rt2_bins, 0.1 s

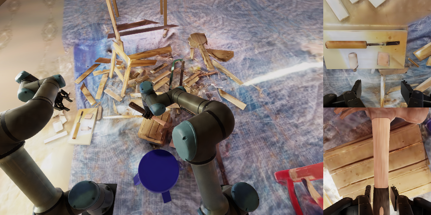R 516 94 135, 1 0 -100, -82 57 0, 35. L 556 646 208, 1 -42 -91, 100 2 0, 68. Camera -97 -15 1152, 56 3 -83, 1 -100 -3

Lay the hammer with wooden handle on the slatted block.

0 128 129 125 128 128 128 254 128 128 128 128 128 128 56
